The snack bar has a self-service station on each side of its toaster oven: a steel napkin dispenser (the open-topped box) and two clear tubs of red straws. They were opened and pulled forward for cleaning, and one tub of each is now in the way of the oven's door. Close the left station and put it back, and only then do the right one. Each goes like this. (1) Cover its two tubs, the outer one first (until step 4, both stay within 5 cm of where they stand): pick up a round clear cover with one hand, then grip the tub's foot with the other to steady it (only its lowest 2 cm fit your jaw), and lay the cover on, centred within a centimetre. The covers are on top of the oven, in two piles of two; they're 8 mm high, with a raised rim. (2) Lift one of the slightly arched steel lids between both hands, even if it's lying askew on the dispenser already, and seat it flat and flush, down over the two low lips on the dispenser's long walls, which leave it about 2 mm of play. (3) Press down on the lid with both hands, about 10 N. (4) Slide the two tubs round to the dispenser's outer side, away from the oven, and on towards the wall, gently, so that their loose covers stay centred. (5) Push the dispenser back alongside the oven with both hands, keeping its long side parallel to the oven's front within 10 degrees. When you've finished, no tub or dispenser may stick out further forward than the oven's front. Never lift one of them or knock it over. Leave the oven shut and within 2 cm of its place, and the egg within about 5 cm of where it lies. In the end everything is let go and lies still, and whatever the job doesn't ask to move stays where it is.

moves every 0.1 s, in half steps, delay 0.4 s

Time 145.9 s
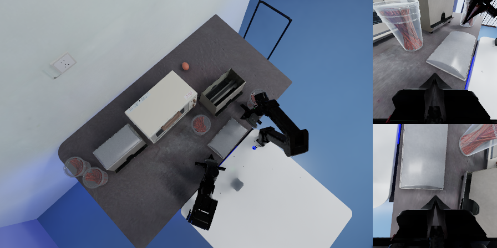C574 R582818349449586496426458553000 L537822294514554583598503482000

R509510491502494502500 L513478509506496496500
R505506492 L509478509508498495500
R500502496 L507478511508498495500
R498498498 L505476512508500495500
L507476513508500495500
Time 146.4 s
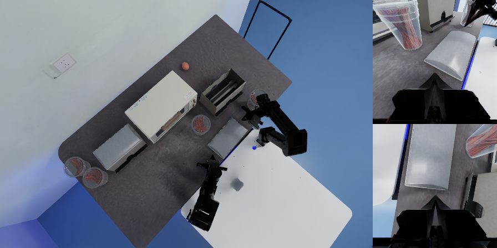C574 R584820348449586496424457548000 L538822294512554583599503484000

L505478512508500495500
L505478512508500495500
L505480510508500495500
L504488506
L502494502
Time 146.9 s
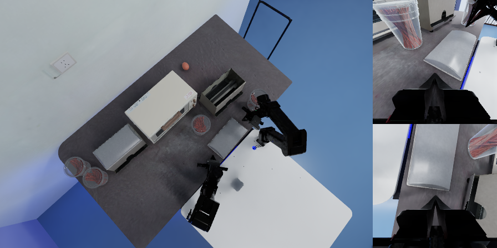C574 R585821348449586495423457547000 L539822294511555583599503485000

hold
hold
hold
R498512496 L506514506
R497522492 L509524511
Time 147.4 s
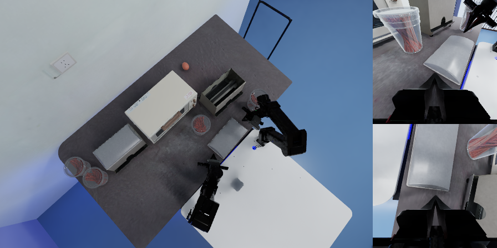C574 R584820347448585495423456547000 L539819295512551585599501485000

R498522494 L509522509
R494518496 L511514511
R492516493 L509512511
R494510498 L506508506
R494504498 L506504506
R492502493 L507502511
R494502496 L504502506
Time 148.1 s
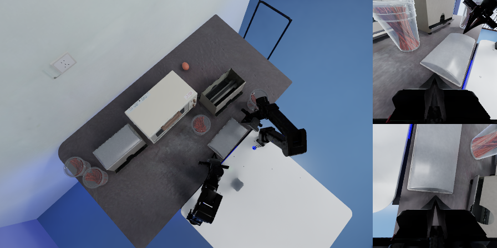C574 R584825345448585495424456548000 L541824297513551585599501484000

R494502494 L506504504
R491502487 L511502509
R491502487 L512502507
R493500485494500504500 L514498503
R493500485494498506500 L516496503500506498500
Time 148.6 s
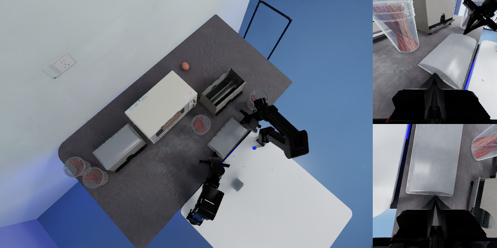C574 R582825345449586496424456548000 L542824299511551585599502486000

R493500483494498506500 L516498503500506498500
R493500485494498506500 L516496501500506496500
R493500485494498506500 L516496501500506496500
R493498485494498506500 L516496501500506496500
R493498485494498506500 L516496501500506496500
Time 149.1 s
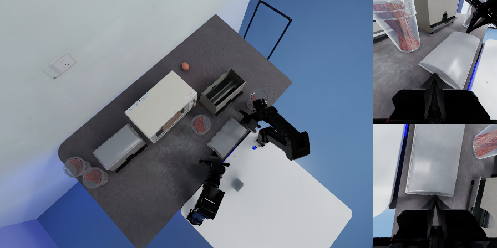C574 R582825345450587499424456548000 L541825300509552585599503488000

R493498485494498506500 L516496501502506496500
R493498485494498506500 L514496501502506496500
R493498485494498506500 L516494501502506496500
R493498485494498506500 L516494501500506496500
R493498485494498506500 L514496501500506496500
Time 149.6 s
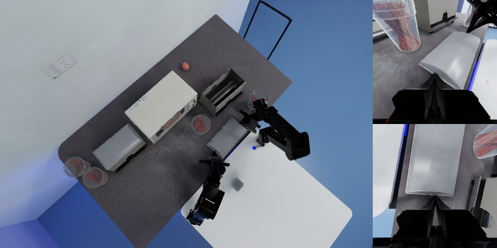C574 R582825345450586499424456548000 L541825300508552585599503488000

R493498485494498506500 L514496501500506496500
R493488487494498506500 L514486503502506496500
R491478487494498506500 L512476503502506496500
R489464491494498506500 L510460507502506496500
R484456497496498506500 L505448514504504496500
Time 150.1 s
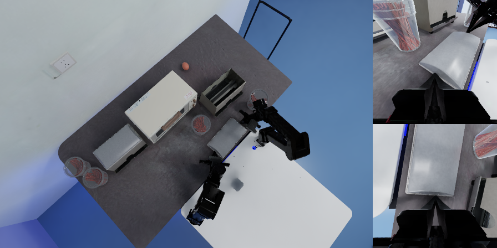C574 R582826345450586499424456548000 L541825300508552585599504488000

R482454501496498506500 L499446518504502496500
R482456501496498506500 L497448520506502496500
R484470495496498506500 L501462516506502496500
R489486491494498506500 L505476512506502496500
R491492491494498506500 L507482511506504496500
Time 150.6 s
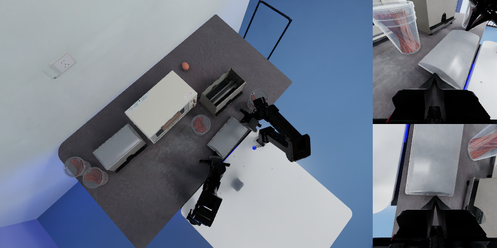C574 R581819346450587498423457548000 L541820300510554584599503487000

R490492493496498506500 L507480513506502496500
R490492493497498508500 L507478513508502497500
R490492493497498508500 L507478513508502497500
R490490493497498508500 L507478513508502495500
R488492493497498508500 L507480513508502495500
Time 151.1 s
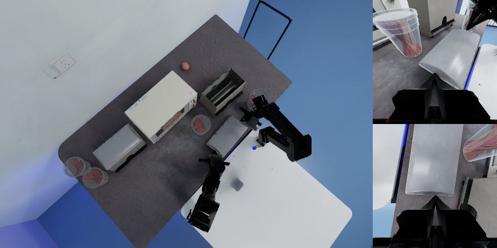C574 R581817346451587497423458548000 L540818300510555583599503486000

R488492493495498508500 L507480511508502497500
R488492493495498508500 L507480511508502497500
R488492493497498508500 L507480511508502497500
R488492493497498508500 L507480511508502495500
R488492493497498508500 L507480511508502495500
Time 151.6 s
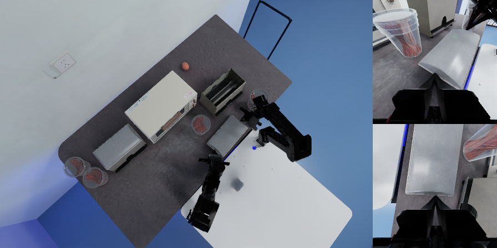C574 R581817346451587498423458548000 L540817300510555583599503486000

R488492493495498508500 L507482511508500495500
R488492493495498508500 L507482511508500497500
R488492493495498508500 L507480511506502496500
R488492493497498508500 L507482511506502496500
R488492493497498508500 L507482511506502496500
R488492493497498508500 L507482511506500496500
R488492493495498508500 L507482511506500496500
R488492493495498508500 L507482511508500497500
R489492491495498508500 L505482510508502495500
R490478497495498508500 L507464517508502495500
R492464503495498508500 L508446523508502497500
R494452506497496508500 L510436523506500496500
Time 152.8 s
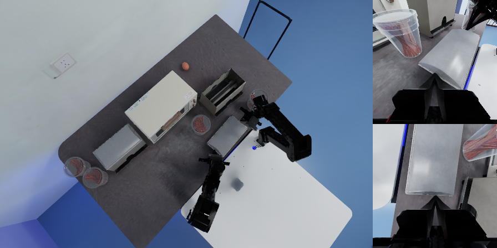C574 R581816346451587498423458548000 L540817300510555583599503486000

R494450500495496508500 L511440519
R496446496493496508500 L511442517
R498442496493496508500 L513440517
R498438498493496508500 L511436517
R496436500493496510500 L509434519504502498500
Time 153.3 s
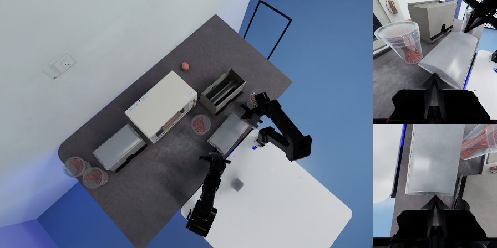C574 R581811349451587499424457548000 L541810303511553584599503486000

R496434502493498510500 L508432523
R496434504493498510500 L508434525
R493434510491498509500 L504434530500504498500
R491434515491498509500 L501436536
R488438521493500510500 L497442542500506500500
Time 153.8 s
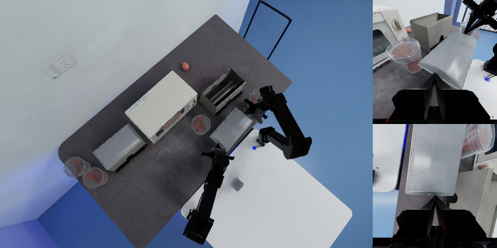C574 R584796353452588500424458549000 L543795307511552585599502486000

R488440527493500510500 L496452548500508500500
R483450535493502510500 L492462556498508500500
R481458541495502508500 L490472559498508500500
R479468547495502508500 L487484563498510500500
R476476550495504508500 L487492565498510500500
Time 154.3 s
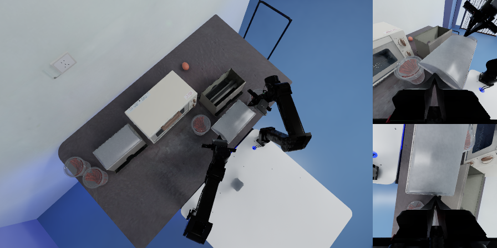C574 R584783361451587500425458550000 L542779317513551585599501484000

R476486552495504508500 L489502565498508502500
R474488556497502508500 L489508565498508502500
R474494558499502508500 L491514566496508500500
R473496560499502508500 L491516564496508500500
R474498558501500508500 L493518562496508500500
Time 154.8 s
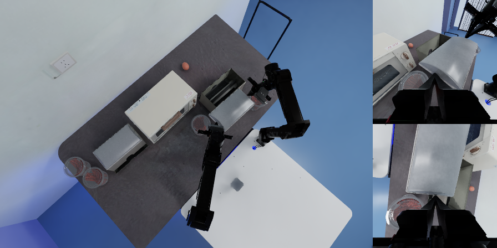C574 R582778374451587500427459554000 L537773333516551585598501481000

R474498558502500506500 L496522560496508500500
R476498558502500506500 L498524556496508500500
R478500557502500506500 L500526552496508500500
R480502553502500506500 L502526550496506500500
R480498549502500506500 L503524544494506500500
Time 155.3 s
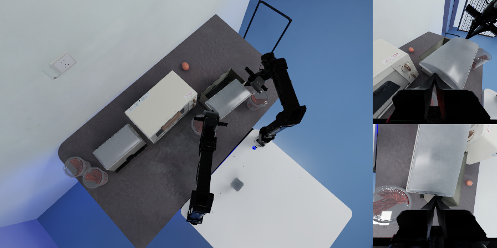C574 R579779389450587500428459556000 L533774350518550585598501479000

R484496533502498506500 L506522527494506500500
R484496525500498506500 L507524519494506500500
R486494525 L507524521494504500500
R486496523 L507526521494504502500
R489496517 L507526513494504502500
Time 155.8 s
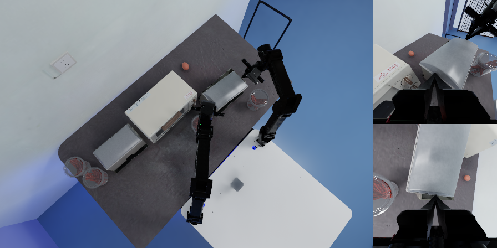C574 R577781401450587500429459557000 L530776362519550584597501477000

R487494513 L507526511494504502500
R487494513 L507524511494502500500
R487494513 L507524511494502500500
R489496513 L507526511492502499500
R489496511 L507526509492504499500
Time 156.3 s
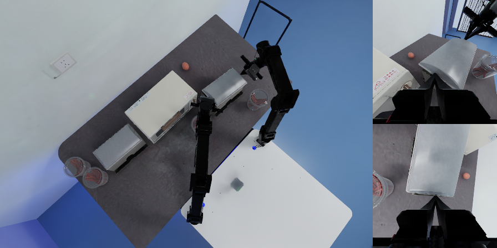C574 R576782406450587500429459557000 L530776367520550585597501476000

R490494505 L508524503494504500500
R488492501 L508524499494502500500
R490492501 L508522497494502500500
R490492501 L508522497494502502500
R490492501 L508522497494502500500
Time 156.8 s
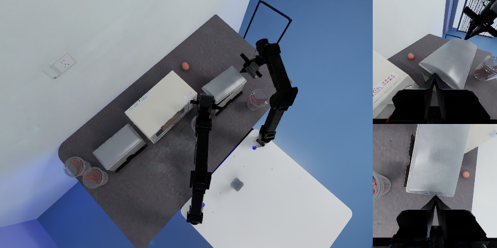C574 R576783409450587500429459558000 L529777370520550584597501476000

R490494501 L508524497494502500500
R490496499 L508520497
R490496499 L508514497
R492496499 L508504499
R494498498 L508498501
R494500498 L508498501
